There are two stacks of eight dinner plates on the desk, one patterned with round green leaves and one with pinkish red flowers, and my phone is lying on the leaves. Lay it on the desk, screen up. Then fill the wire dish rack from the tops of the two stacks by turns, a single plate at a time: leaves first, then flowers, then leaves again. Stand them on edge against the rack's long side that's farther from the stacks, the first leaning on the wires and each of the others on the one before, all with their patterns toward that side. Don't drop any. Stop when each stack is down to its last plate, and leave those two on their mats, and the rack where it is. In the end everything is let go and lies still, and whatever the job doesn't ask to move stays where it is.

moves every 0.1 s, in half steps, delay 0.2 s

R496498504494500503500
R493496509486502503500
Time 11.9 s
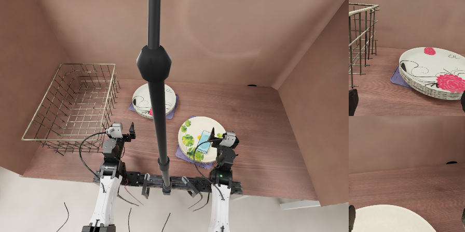C557 R573690358517504598598508482097 L439690367504508600600493497097

R487486517474504506500
R486458521473508508500
R488440527473514510500
R493440529473516512500
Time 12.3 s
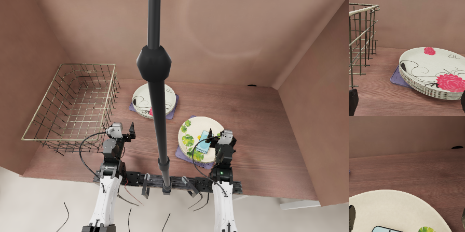C557 R570695359515520597598507484097 L439690367504508600600493497097

R494448525471518513500
R494452523471518515500
R490460519473518516500
R489466517473518516500
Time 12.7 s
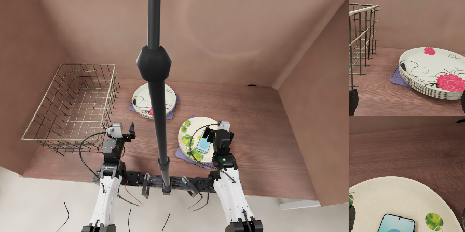C557 R566694362516546587598506479097 L439690367504508600600493497097

R487474511473516516500
R485478511473514516500
R483484510473514516500
R479488508474512518500
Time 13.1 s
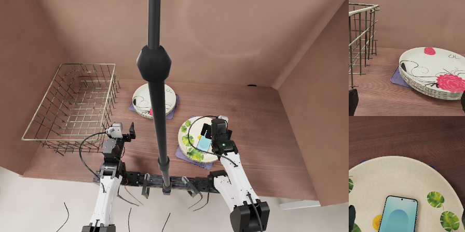C557 R564695361517568571596505471097 L439690367504508600600493497097

R476496506472510519500
R472498505472510521500
R472502505472510521500
R472508503470510521500
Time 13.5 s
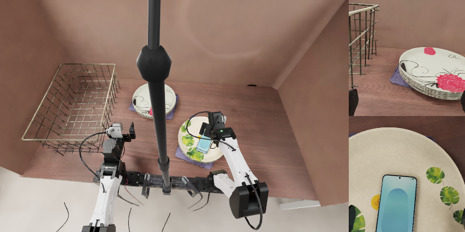C557 R562700359517585549593502464097 L439690367504508600600493497097

R472510503470510521500
R472512505468508521500
R474512504470510521500
R476510506474510518500
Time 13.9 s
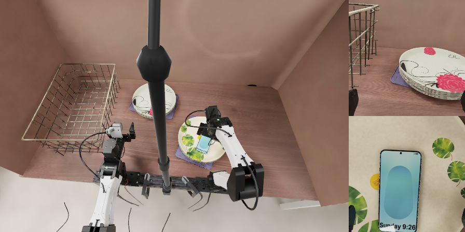C557 R558705355512596526592499461097 L439690367504508600600493497097

R479506508479510516500
R481504512483508514500
R485500513487508511500
R489496515491506511500
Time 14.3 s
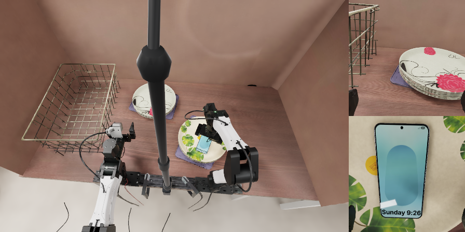C557 R556710352505600505591497458097 L439690367504508600600493497097

R492490519499506508500
R494486521505504506500
R496484520506504503500
R498484520506504503500
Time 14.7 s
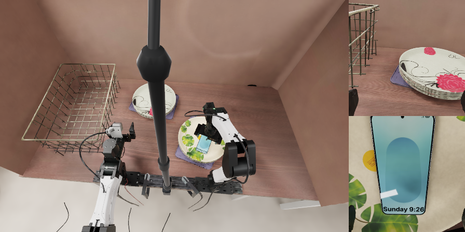C557 R555712352502600497590497457097 L439690367504508600600493497097

R498484520506504503500
R498484520506504503500
R499488514
R499494508
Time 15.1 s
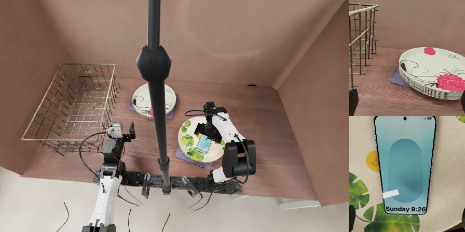C557 R554711353501600498590498456097 L439690367504508600600493497097

hold
hold
hold
hold
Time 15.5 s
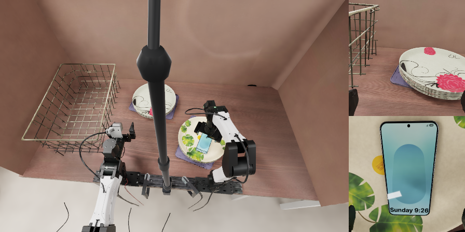C557 R554710354500600500589500455097 L439690367504508600600493497097

R502530502500498498500
R502554502500496498500
R503556494496496498500
R504562478490494499500
R504556482494494499500
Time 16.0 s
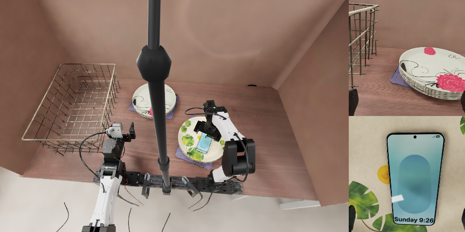C557 R554713357500600503589501455097 L439690367504508600600493497097

R504556480494492499500
R504550478492494499500
R504544480492494499500
R504540480492494499500
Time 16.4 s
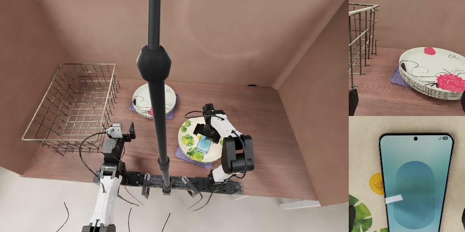C557 R554720357500600503590501456097 L439690367504508600600493497097

R502536478494494499500
R502536478494494499500
R502534478494496499500
R502536478494496499500
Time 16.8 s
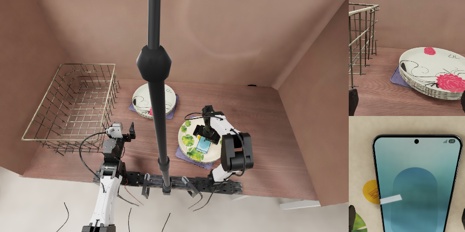C557 R554723357500600502590501456097 L439690367504508600600493497097

R502530478494496499500
R502524478492496499500
R502520478494496499500
R502518480494496499500
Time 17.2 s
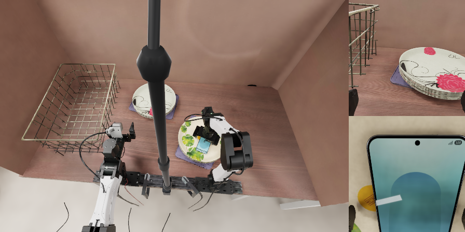C557 R554726357500600502590501456097 L439690367504508600600493497097

R502516480494496499500
R502516480494496499500
R503512484496496498500
R501508490
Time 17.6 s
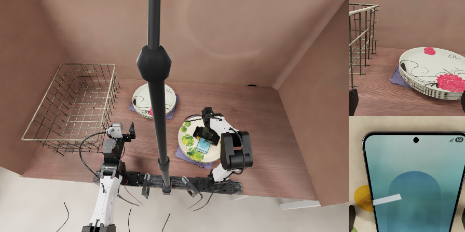C557 R554727356500600501590500456097 L439690367504508600600493497097

R501508490
R501508490
R499508490
R499508490
R499508490
R499508490
R499508490
R499508490
R499508490
R499508490498496500467
R499508490498496500467
R499508488496498500485
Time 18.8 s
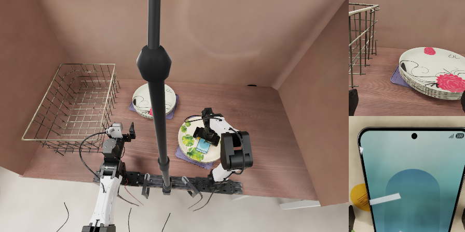C557 R554727356501600501590500457088 L439690367504508600600493497097

R501508488496498500494
R501508488496498500493
R501508488496498498493
R501508488496498498504
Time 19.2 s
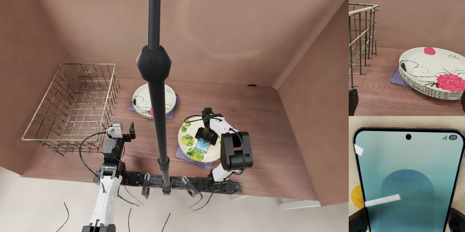C557 R554727356501600501590500457071 L439690367504508600600493497097

R501508488
R501476488496498500490
R499442488
R499410494498498500504
R496386524512500501500
R494404547522500502490
R496434543522500502490
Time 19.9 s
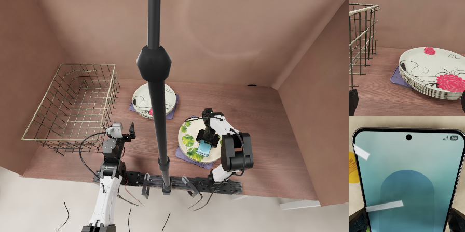C557 R555722349502599490591494458071 L439690367504508600600493497097

R496460526516500503504
R496466522512500501500
R496466522512500501490
R496466522514502501490
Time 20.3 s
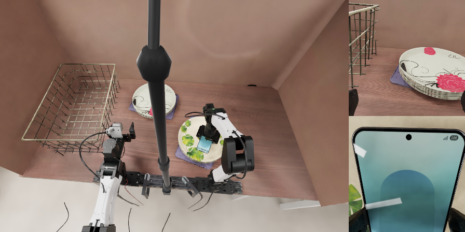C557 R555716352501600494591496458071 L439690367504508600600493497097

R498472520512502501504
R497480514508502501500
R499490508504500502490
hold
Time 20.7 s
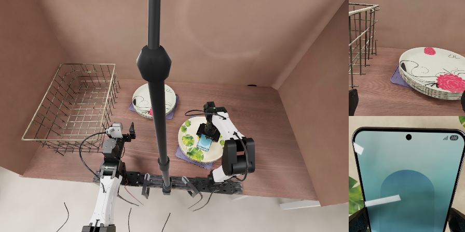C557 R554713354501600498591499458071 L439690367504508600600493497097

R500500500500500500504
R522500496
R543500492500500500490
R581500483
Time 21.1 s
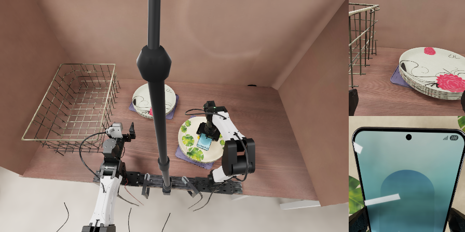C557 R555712355500600500591499458071 L439690367504508600600493497097

R606504474498496500504
R625510465496492498500
R629516456494488501490
R628518454492484501490
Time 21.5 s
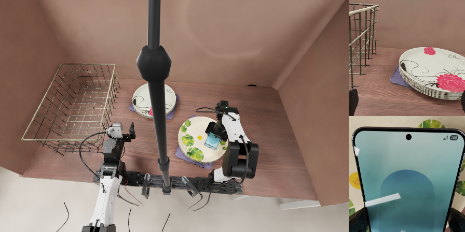C557 R569710355500600503588501452071 L439690367504508600600493497097

R629518456492482501504
R627520462492480503500
R630520470492480503500
R614538478496480502490
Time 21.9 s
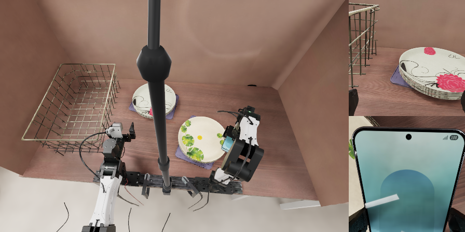C557 R592710348500600502587501450071 L439690367504508600600493497097

R599560481496482502504
R559586485494484503500
R529600489494486505490
R501606484493490507490
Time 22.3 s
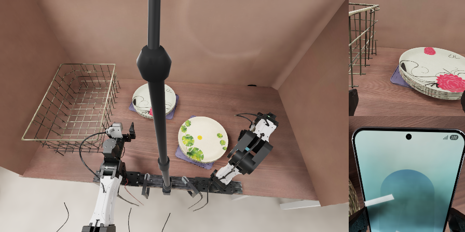C557 R611715345501600502588500453071 L439690367504508600600493497097

R483612471487494511504
R479592470487496511500
R479572472489498509490
R482554476491498509490
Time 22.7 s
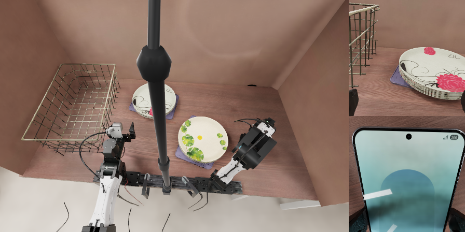C557 R615728347503600504590499457071 L439690367504508600600493497097

R484548475491498509504
R482542476491498509500
R482538474491498509490
R482534474491498509490
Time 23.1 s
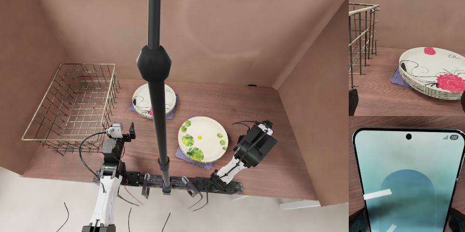C557 R615732347502600504590499457071 L439690367504508600600493497097

R482532476491500509504
R482532476491500509500
R484532475491500509490
R486526479493500507490
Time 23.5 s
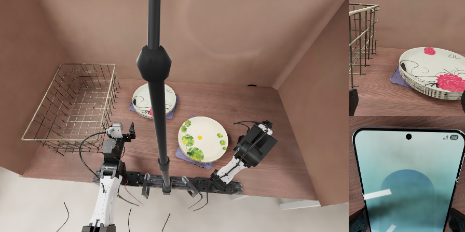C557 R615733346502600503591500458071 L439690367504508600600493497097

R493514489494500503504
R498506496
R500502498500498500490
hold
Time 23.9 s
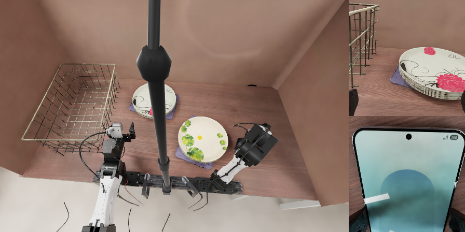C557 R613736344498600500591501458071 L439690367504508600600493497097

R498500500500500500521
R500500500500500500521
R500500500500500500513
hold
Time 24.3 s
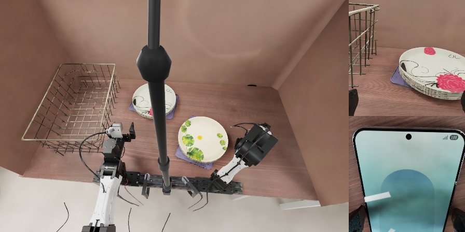C557 R613736344498600500591501458084 L439690367504508600600493497097

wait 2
R500482500
R500466500
R502428504
R513390513505500493500
R523362532517494484495
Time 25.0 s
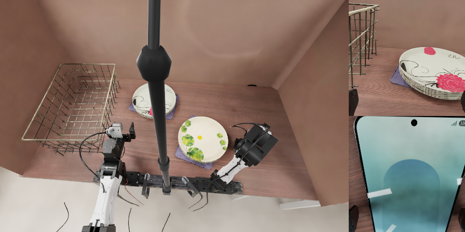C557 R610735341495600496591503458091 L439690367504508600600493497097

R520358540522486482495
R502388544526474482488
R490418549530464481490
R475440552533456485487
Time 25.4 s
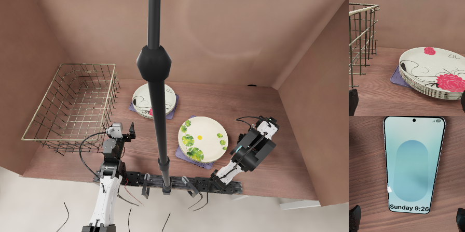C557 R611718342498600499592502460084 L439690367504508600600493497097

R469452553533454487491
R460466548531452489486
R454476542529452491490
R453478540529450491486
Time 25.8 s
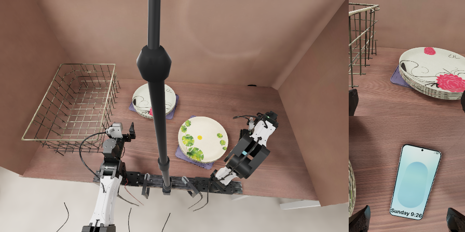C557 R610710349506599515598497479065 L439690367504508600600493497097

R454476542531450489491
R452478545531450489487
R448480543529450491490
R446484543529450491486
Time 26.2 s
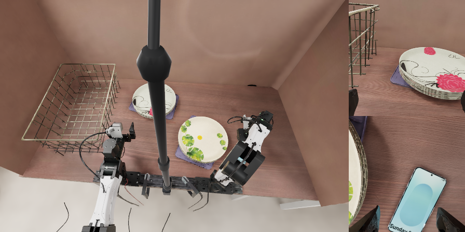C557 R605708355508595531600492501047 L439690367504508600600493497097

R444486547529450491491
R436498552529450491487
R431508556529450491491
R430528550520462496494
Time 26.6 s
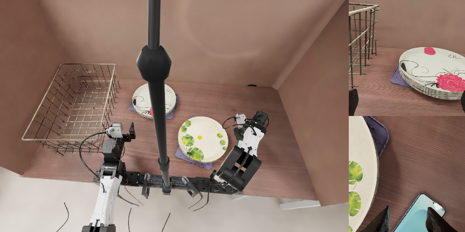C557 R599707363505589546596483522029 L439690367504508600600493497097

R434538544512474499500
R445542535504486502500
R456548526499494506500
R469540517497500506500
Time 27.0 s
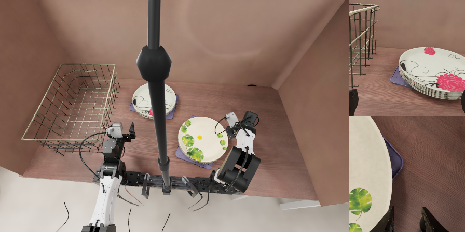C557 R591712372500582557589474538021 L439690367504508600600493497097

R477532512498504504500
R485518507
R490512501
R494506501
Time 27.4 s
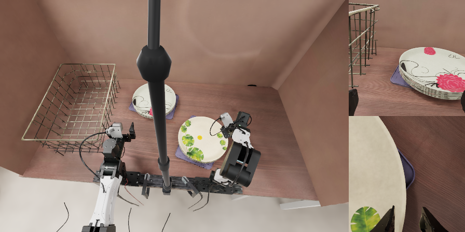C557 R587718375498582557588474540021 L439690367504508600600493497097

R492504501
R492502501
R492502501
R494502501
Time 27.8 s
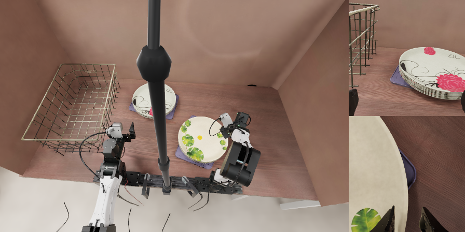C557 R586718375499582557589475539021 L439690367504508600600493497097

R496502500
hold
hold
hold
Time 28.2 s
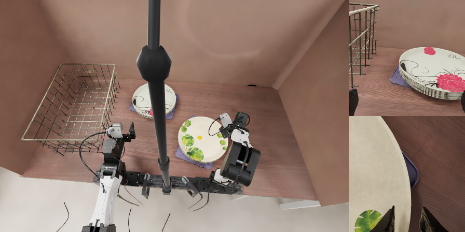C557 R585719375498583556589476538021 L439690367504508600600493497097

R502510502 L516484501503506506500
R502520504 L534470501505510510500
R502528502 L562442502510520519500
R504530500 L575412503516524525500
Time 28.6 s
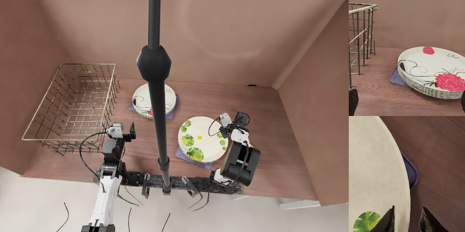C557 R586719376499582557589475538021 L441691367507508599600494494097

R504528500 L568414498521524530500
R504528500 L560436493521524534500
R504522498 L551462487521526536494
R503522492494500501500 L551470485521530536494
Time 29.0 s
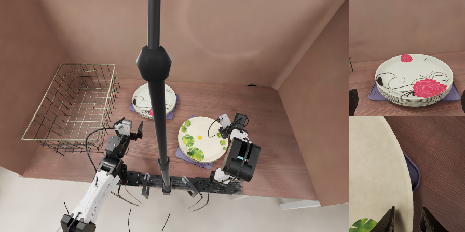C557 R586723377498582558589475538021 L455682367524503597597507476097

R505522488492502501500 L553478481521536536493
R505522488492502501500 L560486477522542538500
R494522482492502501500 L562494472522546538494
R486524479492502501500 L560502471522546538500
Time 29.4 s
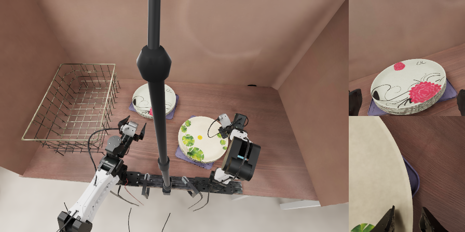C557 R586723378497580559589475539021 L461679365536500593590526465089

R478524474492502501500 L558512471520546538494
R473522470492502499500 L557522469520546538495
R475520470492502499500 L555528467520546540493
R469522467490502501500 L553534467518548541495
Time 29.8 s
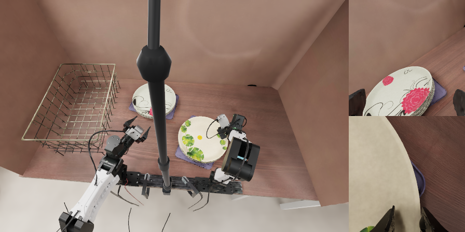C557 R584724377497580560589474539021 L469679362555499584575545452081

R463522467490500503500 L551536465518548539494
R459522466490500505500 L549536463520548538495
R459524466490500505500 L549530461521548536493
R459524466491500507500 L547528462523546536495
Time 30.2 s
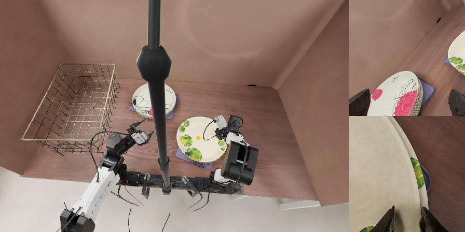C557 R581724376501580560588471537021 L476683358571506571553562442073

R463520469492500505500 L545524462523546536493
R471514472494502503500 L543516462525546534495
R469516471494502503500 L545510462527548534494
R467516471492500505500 L547502464531548531495
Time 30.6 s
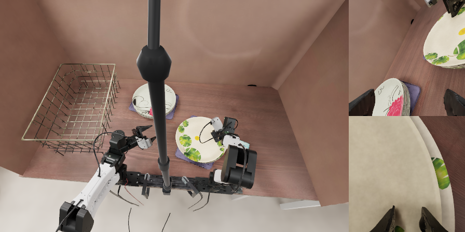C557 R575725373500581559588473538021 L482691354581517555527573438064

R476518474492500505500 L545504464531548531493
R484516477492500505500 L543504466529548532495
R492506481492500503500 L541506468531548529493
R496496482492498503500 L543504470531548529495
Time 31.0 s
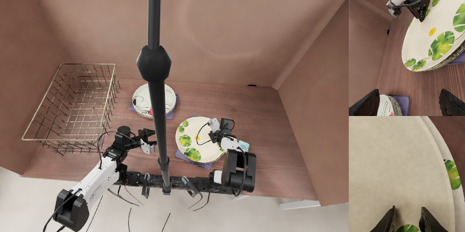C557 R572725372500581559589472537020 L488696348588530538498580441056

R503480488494498503500 L543510468531546529493
R510466497 L544512472531546527495
R531440507 L540522480530540525494
R552416515506498499500 L539532484528536526500
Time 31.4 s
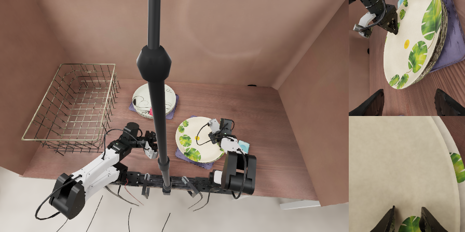C557 R571725369499583555589475538020 L494701343588543519470582452047

R579400531514496497500 L534542493522526518500
R596398538518492496500 L528542501519516510500
R607412533516488497500 L521536506512508505500
R609430528512486497500 L512542497504504504500
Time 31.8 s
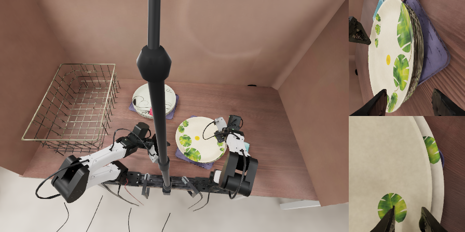C557 R580718367500586551591479535020 L500708340584553508452581467043

R570448524512484497500 L503536492
R532458521514484497500 L499524488496502504500
R506466518512484497500 L499512490
R503470516510490497500 L499508492
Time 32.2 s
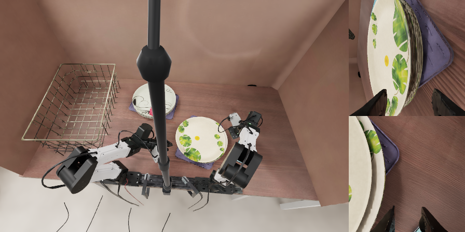C557 R596712369500585552591479535020 L503713341584553509451582472043

R507470515508494497500 L499508492
R509470513508494499500 L499508492
R509476511508496499500 L499508492
R503488506 L499508492
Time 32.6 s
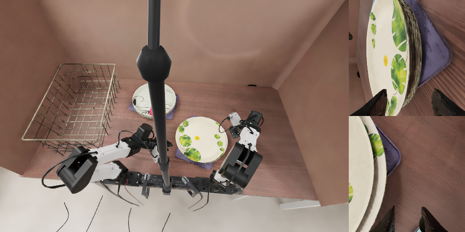C557 R595710370498584554590478538020 L503713341584554509450582472043

R498496502 L499506494
hold
hold
hold
